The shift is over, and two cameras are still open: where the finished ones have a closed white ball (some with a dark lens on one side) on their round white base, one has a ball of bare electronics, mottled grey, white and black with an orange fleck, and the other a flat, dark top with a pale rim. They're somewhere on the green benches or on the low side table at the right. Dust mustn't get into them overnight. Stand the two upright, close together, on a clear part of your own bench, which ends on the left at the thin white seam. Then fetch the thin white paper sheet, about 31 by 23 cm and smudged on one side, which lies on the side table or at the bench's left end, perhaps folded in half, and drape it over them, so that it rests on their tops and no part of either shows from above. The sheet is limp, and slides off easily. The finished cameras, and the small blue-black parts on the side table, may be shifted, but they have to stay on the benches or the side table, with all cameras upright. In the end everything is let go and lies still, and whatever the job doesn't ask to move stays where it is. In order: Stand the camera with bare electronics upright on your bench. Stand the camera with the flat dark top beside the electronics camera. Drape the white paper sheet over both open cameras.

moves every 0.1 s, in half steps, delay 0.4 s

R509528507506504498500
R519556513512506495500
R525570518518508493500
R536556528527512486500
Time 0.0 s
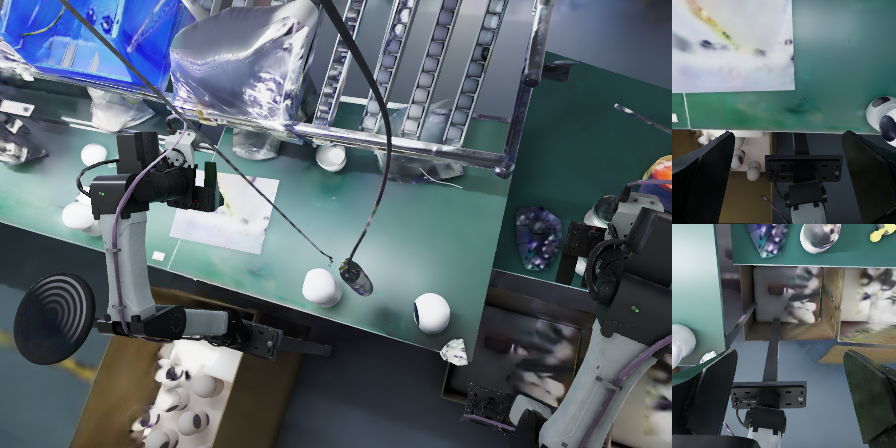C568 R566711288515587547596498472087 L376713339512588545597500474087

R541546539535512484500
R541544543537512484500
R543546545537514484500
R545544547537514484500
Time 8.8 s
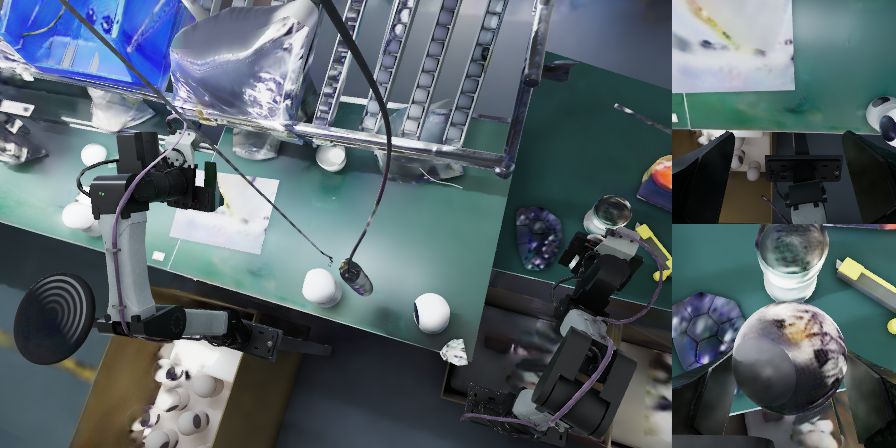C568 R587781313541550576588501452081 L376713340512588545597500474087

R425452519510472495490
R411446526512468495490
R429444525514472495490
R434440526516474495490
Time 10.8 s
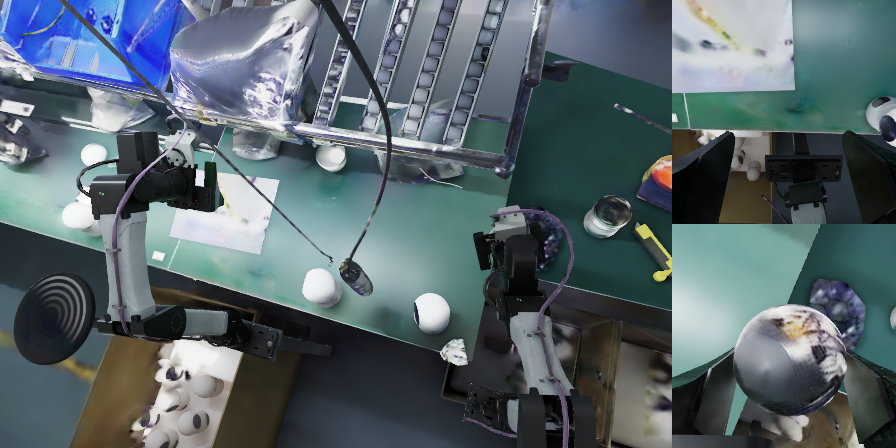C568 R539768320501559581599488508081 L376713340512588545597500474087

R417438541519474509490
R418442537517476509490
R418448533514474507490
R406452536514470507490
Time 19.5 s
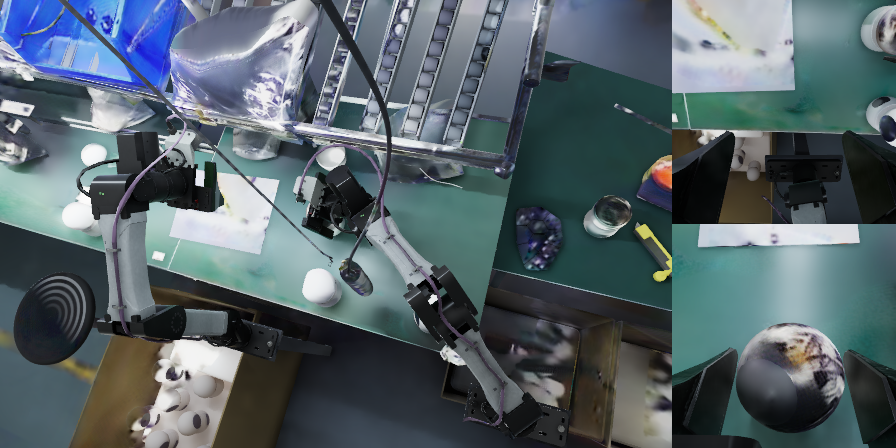C568 R424767346415547523525500597087 L376713340512588545597500474087

R561368478504500506500
R577384477504508504500
R591424474500518502500
R598466472496524500500
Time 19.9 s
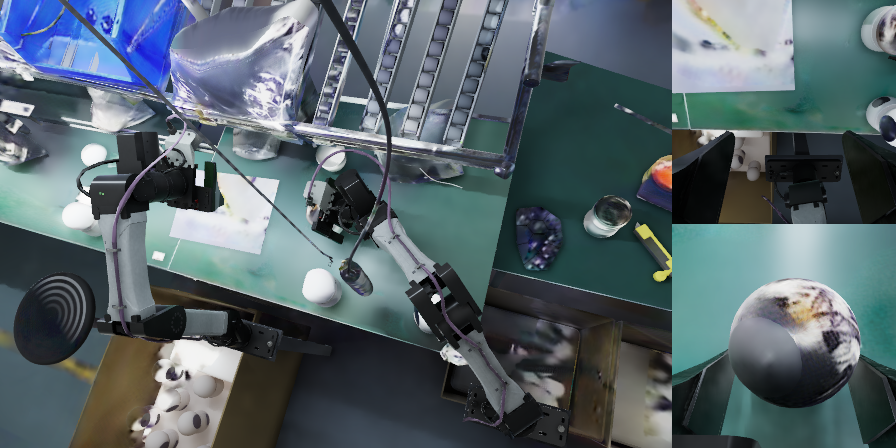C568 R430773344417551521527503596087 L376713340512588545597500474087

R565480486500520502500
R564476496504526502500
R570464501508530503500
R588458498508536503500
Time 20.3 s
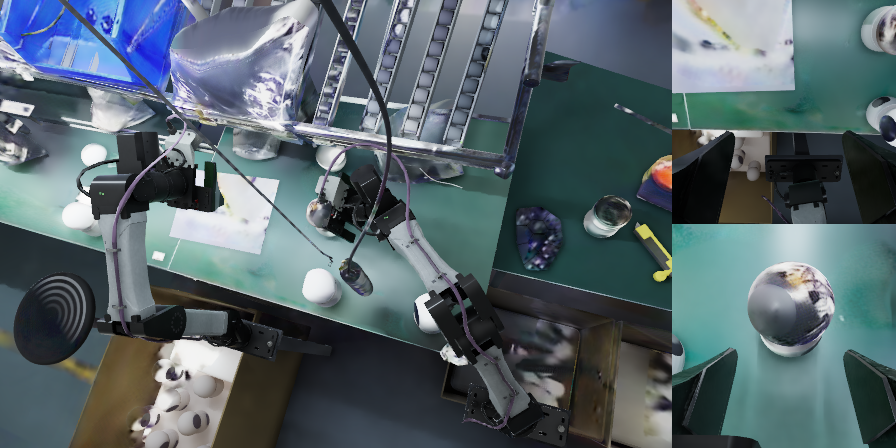C568 R441761341417550525531502595087 L376713340512588545597500474087

R571446511510532505500
R571450515512534505500
R575460509510534503500
R592472496506538502500
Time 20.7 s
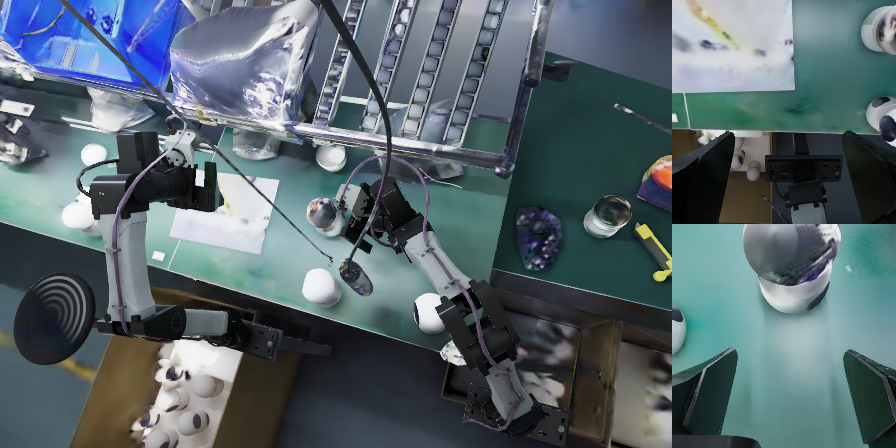C568 R452767336421553530539506592087 L376713340512588545597500474087

R574466505506532502500
R575462507508532503500
R576464505510534503500
R592476496506538502500
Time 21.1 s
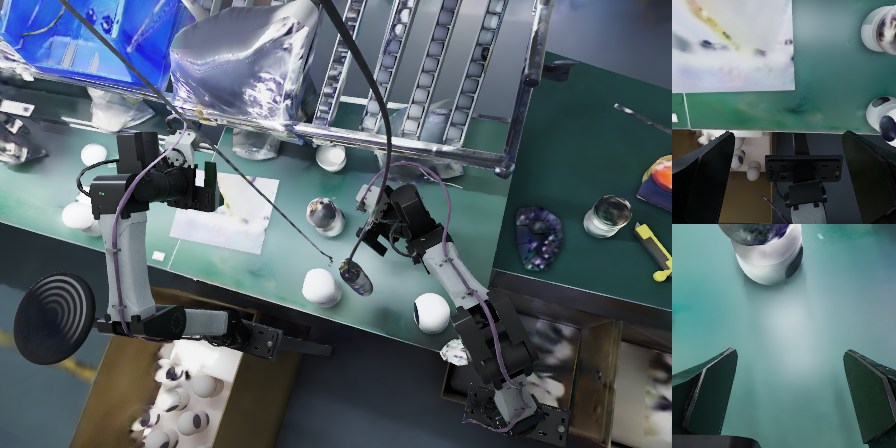C568 R464767335426553541551505586087 L376713340512588545597500474087

R574470503508532501500
R574468505508532501500
R578470501508534501500
R594478496506538502500
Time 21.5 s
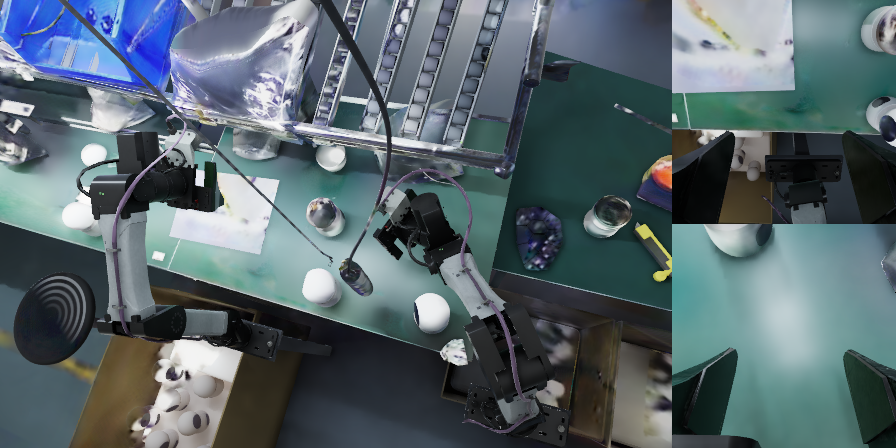C568 R475768333432554550562505578087 L376713340512588545597500474087

R576474501508532501500
R576474503508532501500
R580476499508534501500
R594480494508538499500
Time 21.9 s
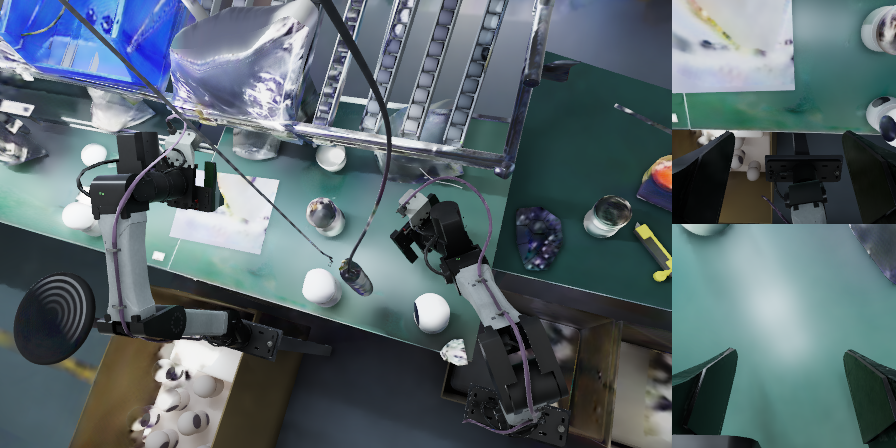C568 R486769331439554558572505570087 L376713340512588545597500474087

R576478499508532499500
R576476501508532499500
R580480499508534499500
R598484494506538500500
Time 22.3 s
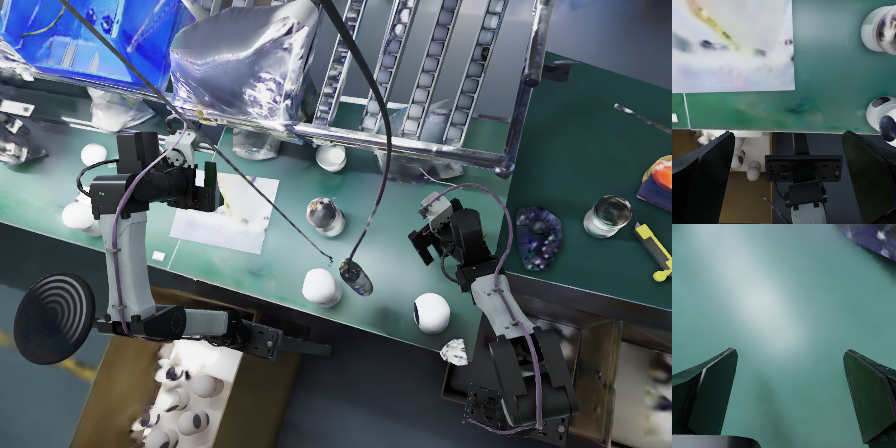C568 R498770329448555565580505559087 L376713340512588545597500474087

R578480497506532500500
R578480499508532499500
R580482499508532499500
R596486496506536500500
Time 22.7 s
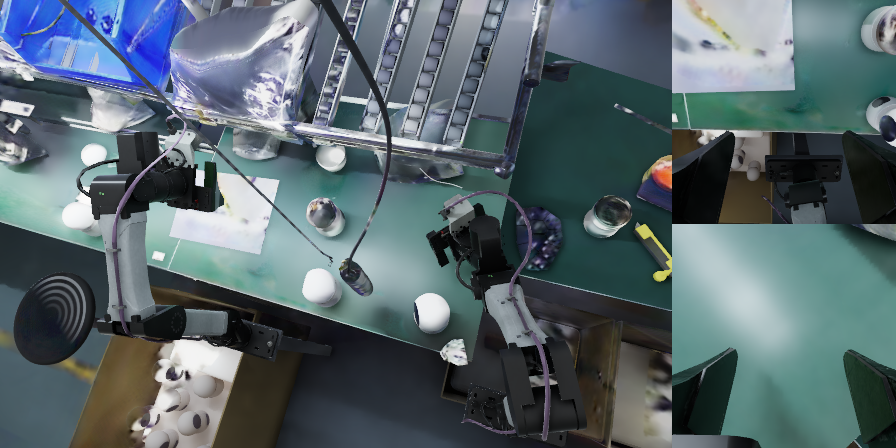C568 R510772328458556572588505548087 L376713340512588545597500474087

R580482499506532500500
R578480499508532497500
R580482499508532497500
R594486496506536498500
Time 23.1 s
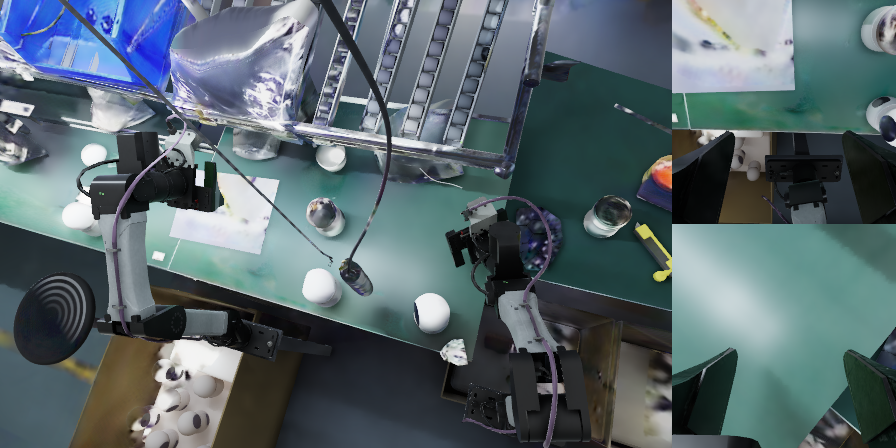C568 R521773327468556576593505536087 L376713340512588545597500474087

R580484499506532498500
R578486499506532498500
R582490499506532498500
R594496498504536498500
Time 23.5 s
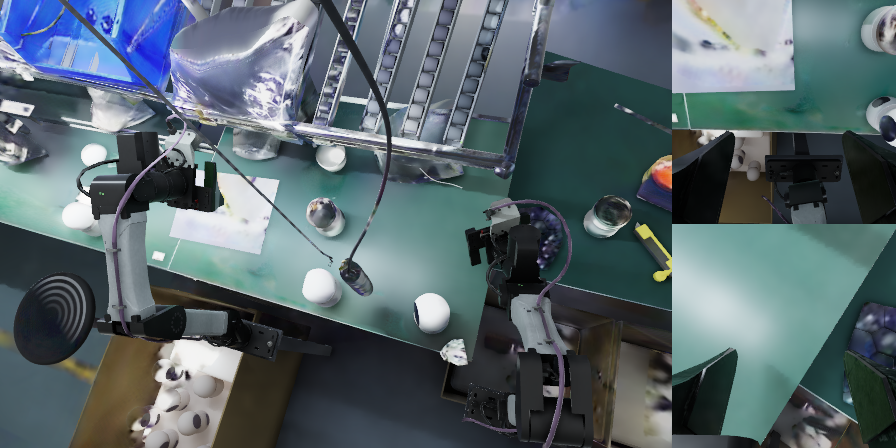C568 R533775326478557579597505523087 L376713340512588545597500474087

R580498499502532498500
R576504499500532498500
R582508503500532498500
R597508506500538498500
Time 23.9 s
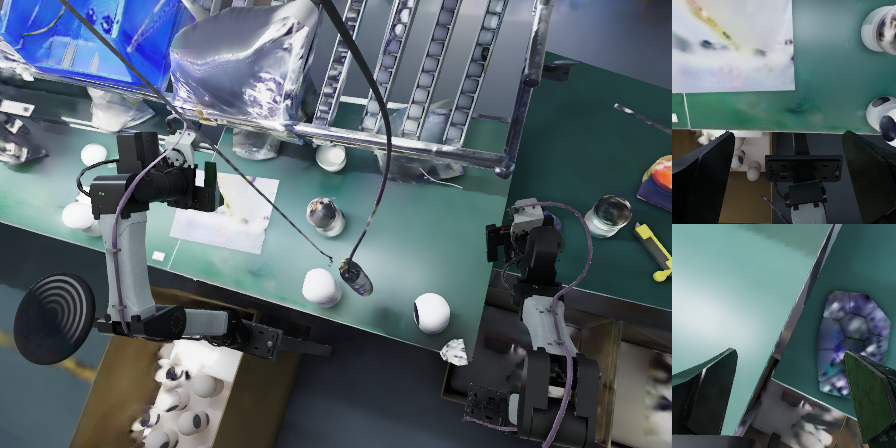C568 R545774326490556582599504510087 L376713340512588545597500474087

R583498509502532498500
R581488517506532496500
R588484522506532496500
R606490523506538496500
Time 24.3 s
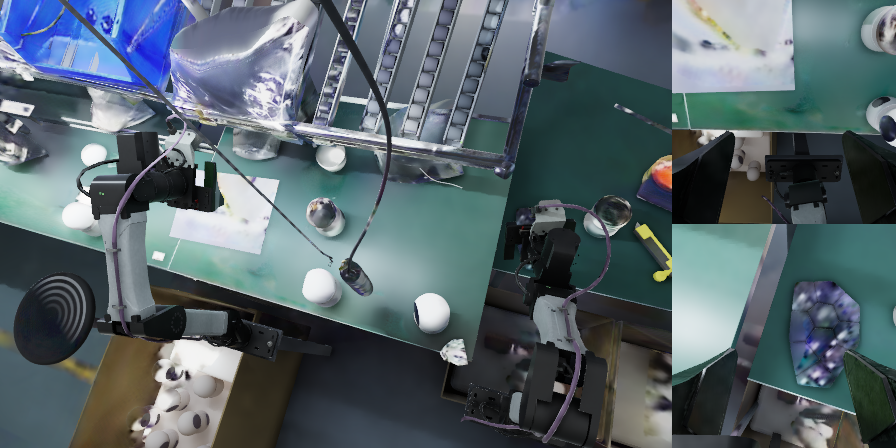C568 R556777325500557582600504497087 L376713340512588545597500474087

R585490517506532496500
R583490515504532496500
R587490514504534496500
R599492518504538496500
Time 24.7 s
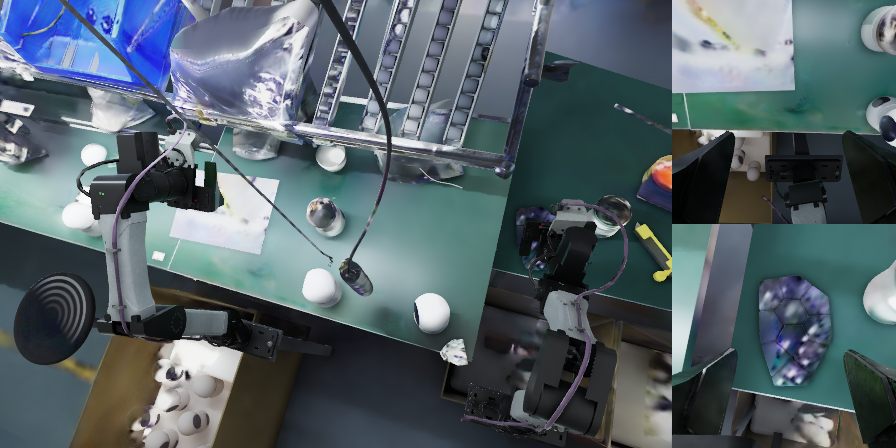C568 R567780326511559580599503484087 L376713340512588545597500474087

R587492510504534496500
R575492509504530496500
R565490510504526496500
R565488512504526496500
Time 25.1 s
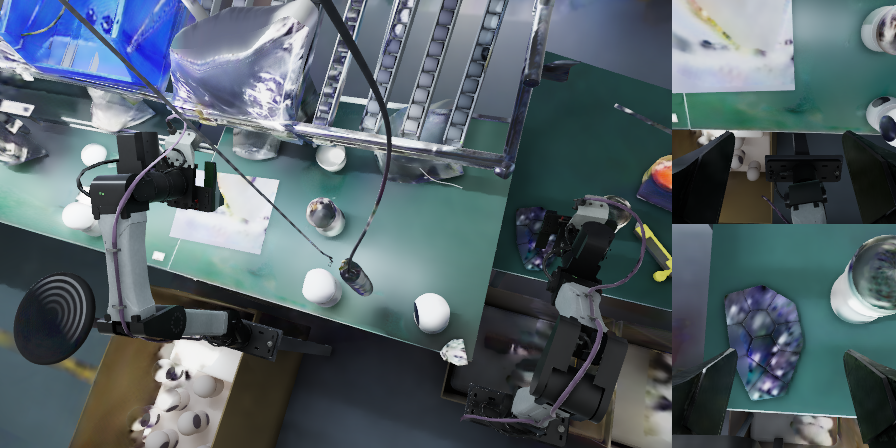C568 R578781328521559578596503472087 L376713340512588545597500474087

R563486508504524496500
R555486506504522496500
R546488503502520496500
R542490503502518496500
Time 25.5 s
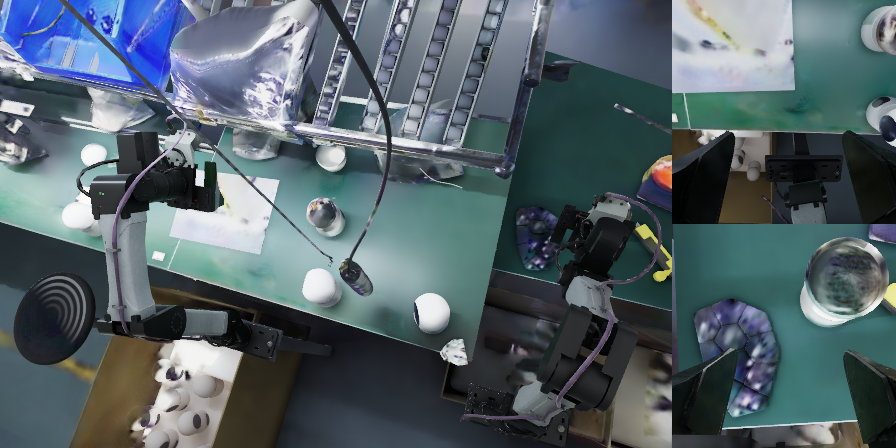C568 R586783328529559575593502463087 L376713340512588545597500474087

R540490503502518496500
R542490501502518498500
R542490501502518498500
R536488500502516498500
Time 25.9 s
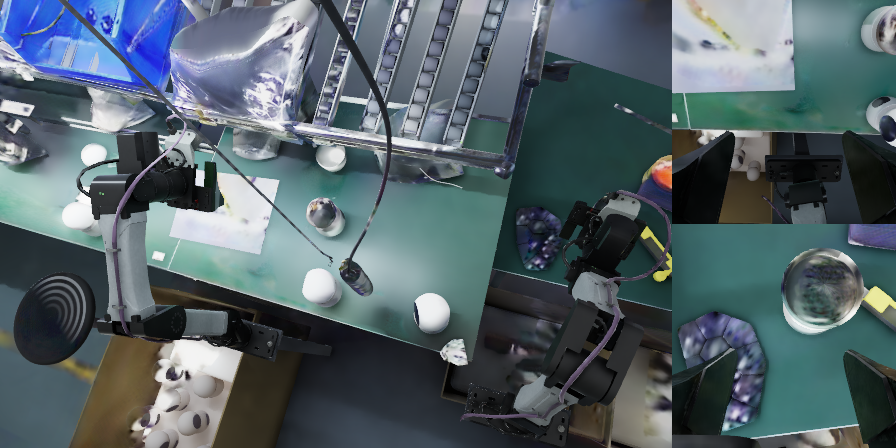C568 R592783329534559573590501457087 L376713340512588545597500474087

R528490500502514498500
R522490499502512498500
R520490499502512498500
R520490499502512498500
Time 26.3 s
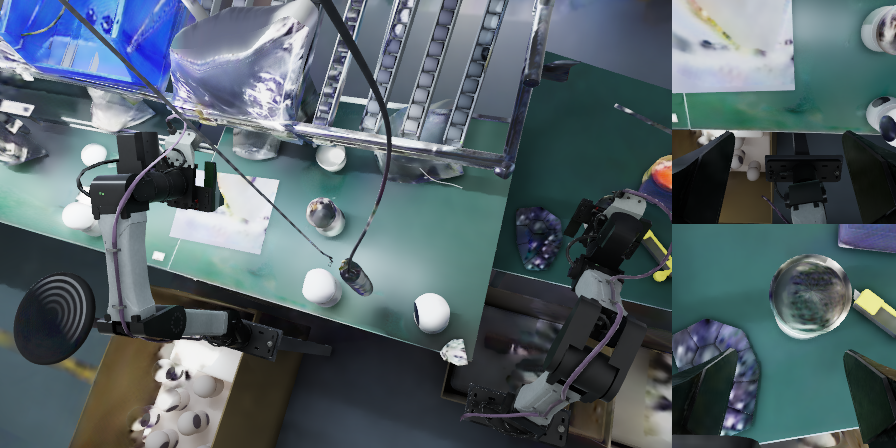C568 R596783330537558572589501454087 L376713340512588545597500474087

R520490499502512498500
R518490501502510498500
R514492501500508498500
R508496499
R502502498
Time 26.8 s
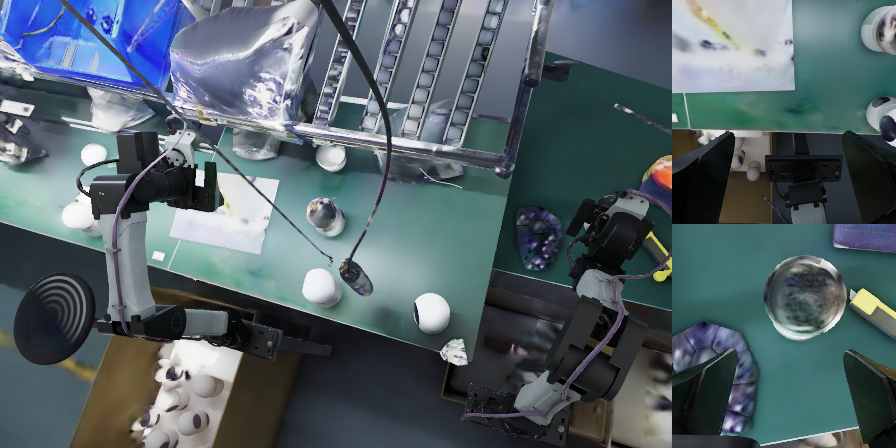C568 R597783330539558571588501452087 L376713340512588545597500474087

R498506496
R496506496
R496506496
R496506496
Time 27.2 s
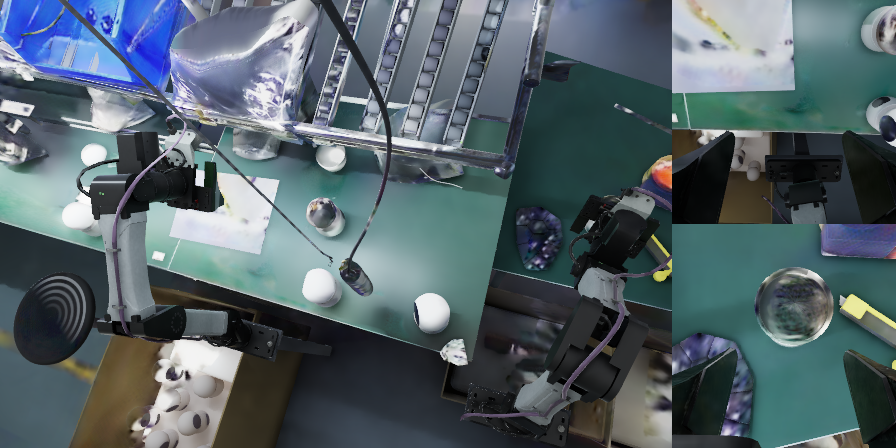C568 R599781330542557571586500448087 L376713340512588545597500474087

R496506496
R496506496
R496504496
R496504498
R496504498
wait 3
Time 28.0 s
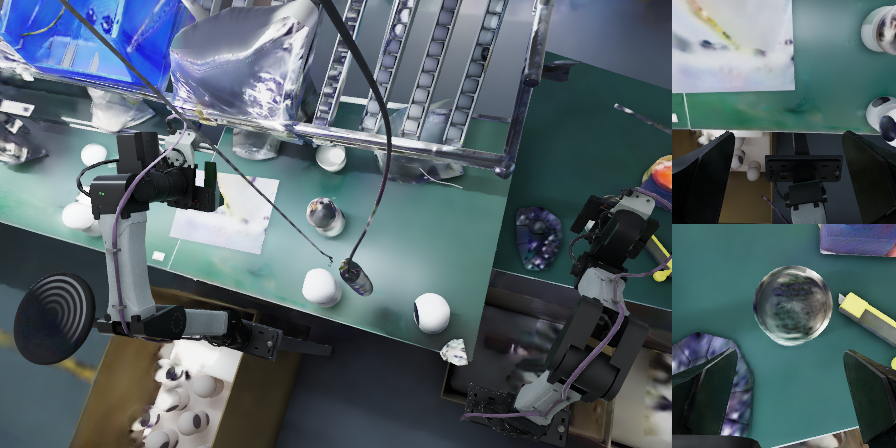C568 R599782330543557570585500448087 L376713340512588545597500474087

R506526506
R515552511
R522568523
R528552536508498495500
R529510542515498491500
R531490550517498489500
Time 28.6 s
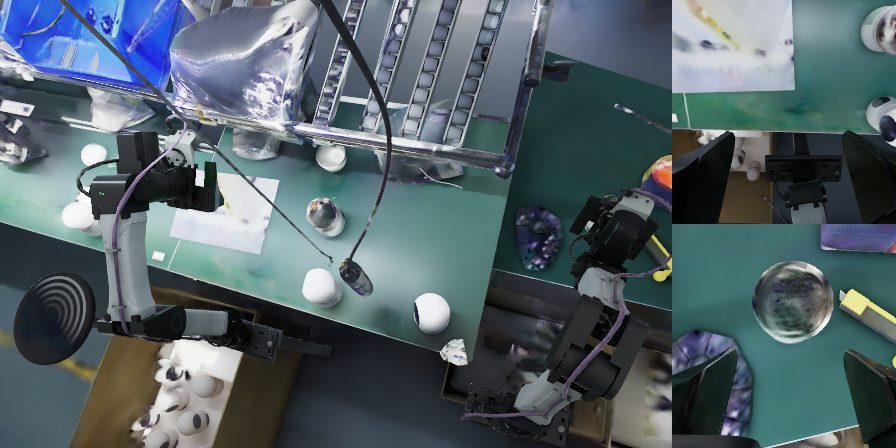C568 R599785329542559569585500448087 L376713340512588545597500474087

R531482552517498489500
R531490550515498491500
R523494539514498493500
R520494533512498493500
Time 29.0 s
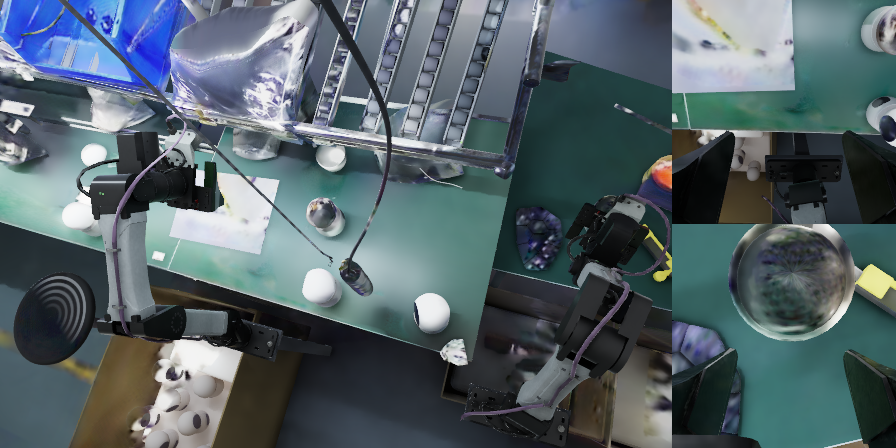C568 R600799330540564565585500447087 L376713340512588545597500474087

R520490531512498493500
R522484535512498493500
R520484535512498493500
R520486533510498495500
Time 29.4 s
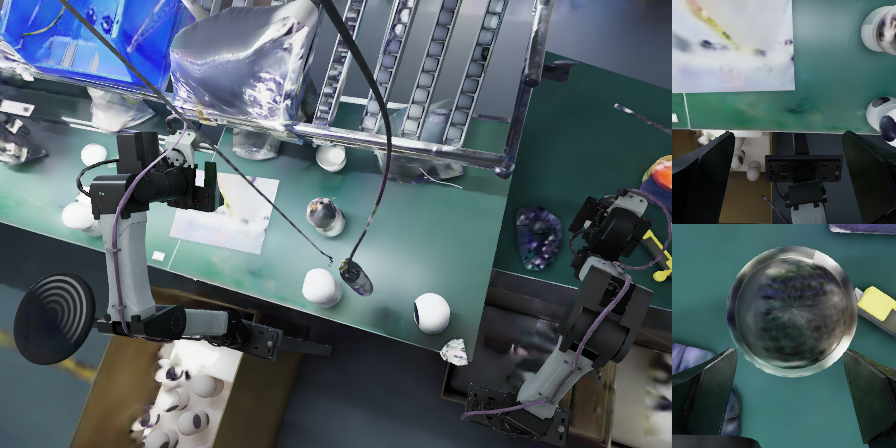C568 R603801334541562567585500447087 L376713340512588545597500474087

R518492529510498495500
R514492523508498495500
R511492515508498495500
R509486513508498495500
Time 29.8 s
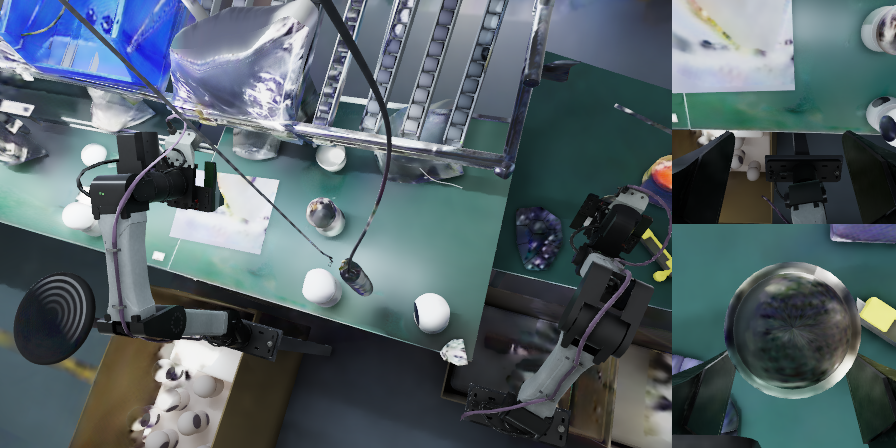C568 R604801337542561567585500447087 L376713340512588545597500474087

R509484515508498495500
R509484515508498495500
R509484513508498495500
R509486513508498495500
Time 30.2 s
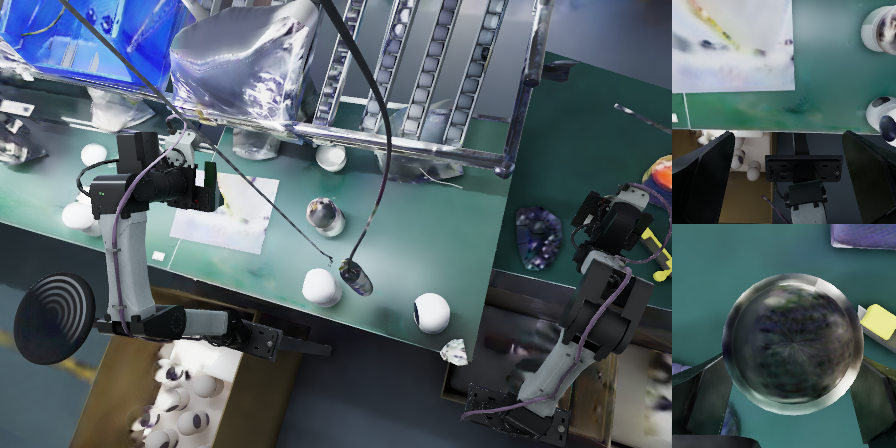C568 R605802339542561567585500447087 L376713340512588545597500474087

R507488510506498496500
R507492508
R502496504
hold
hold
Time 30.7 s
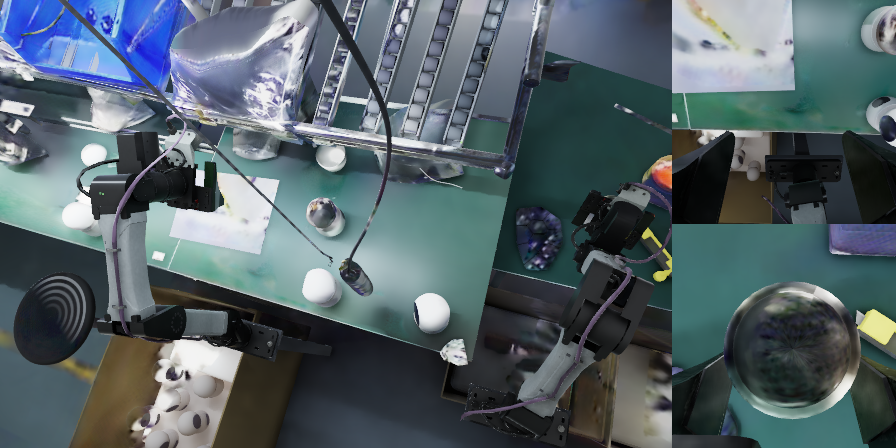C568 R606801340542559569585500447087 L376713340512588545597500474087

hold
R498502500
R498502498
hold
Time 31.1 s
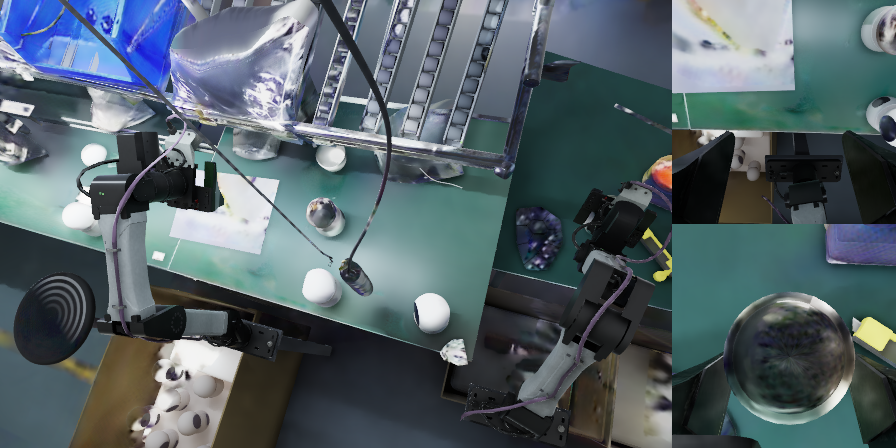C568 R607800340543557570585500447087 L376713340512588545597500474087

R498502498500500502460
R498502498500500502460
R500502498500500502460
R498502498500500502460
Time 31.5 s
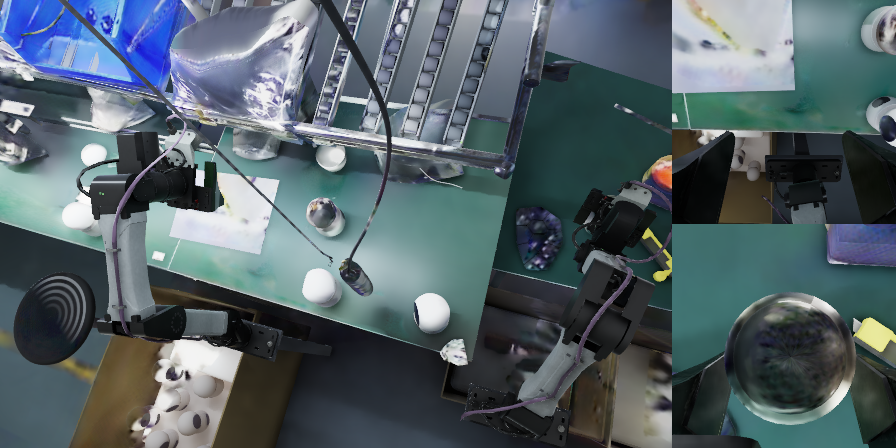C568 R607800340543557570585500448087 L376713340512588545597500474087

R498502498500500502460
hold
hold
hold
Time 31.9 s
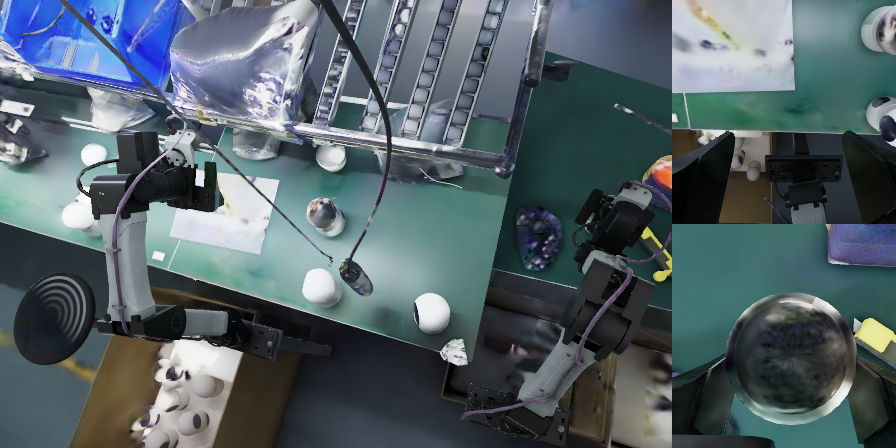C568 R607800340543557570585500448081 L376713340512588545597500474087

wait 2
R498468498
R498432498
R482406493498496500490
R465382490500490500490
R445378492506484496490
R427392489508478493490
R411418486504472496490
R399434487502468496490
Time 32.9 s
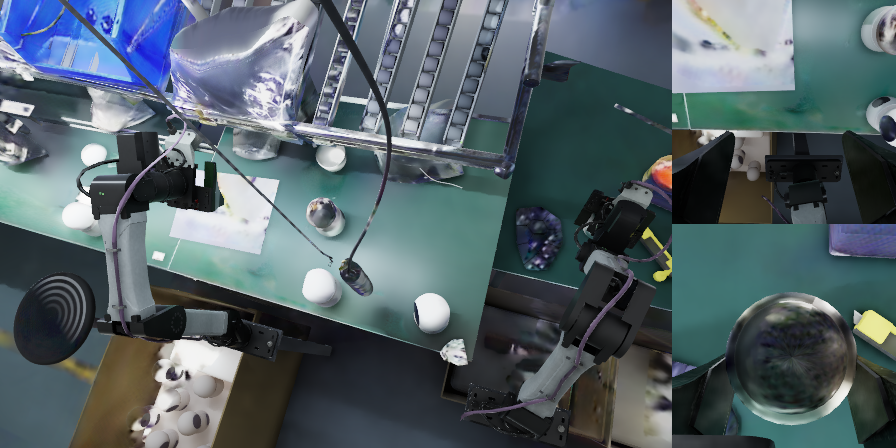C568 R605798339540561568586501449081 L376713340512588545597500474087

R401434486504468496490
R405428486508468493490
R430430495510476493490
R431430494510476493490
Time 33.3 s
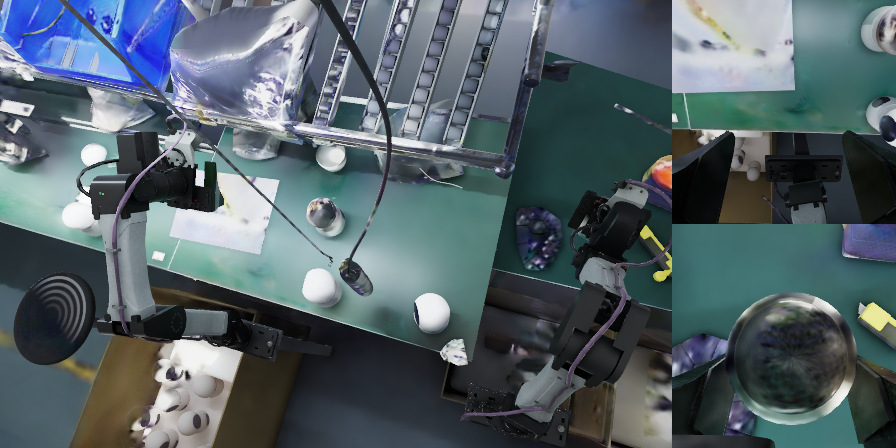C568 R596787335534560572590502456081 L376713340512588545597500474087

R425432493508474493490
R411434484508470493490
R425440489508474493490
R425440489508474493490
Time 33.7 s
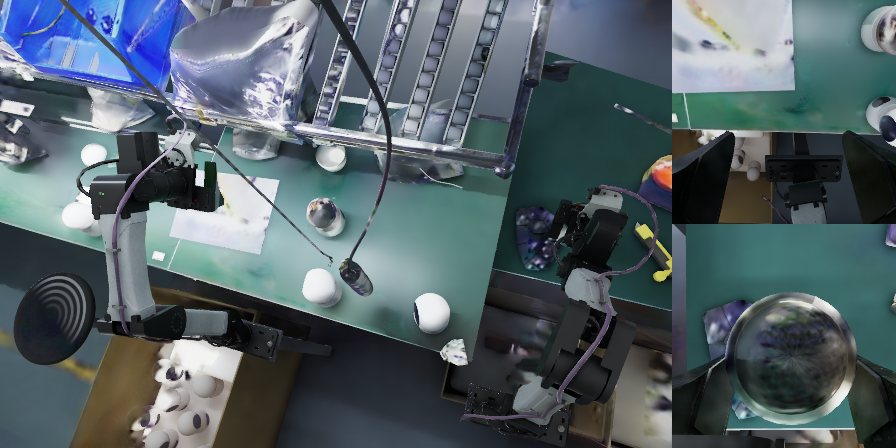C568 R583783332524561576595503468081 L376713340512588545597500474087

R423442487508474493490
R409438482506472496490
R423444487508476495490
R425442487508476495490
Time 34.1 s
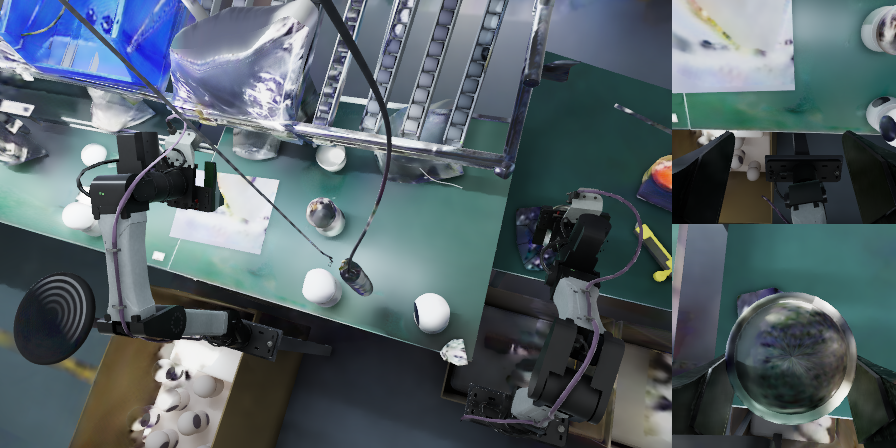C568 R572778330515560578598503480081 L376713340512588545597500474087

R423448483506474496490
R410446478504472496490
R425450483506476496490
R425452485506476496490
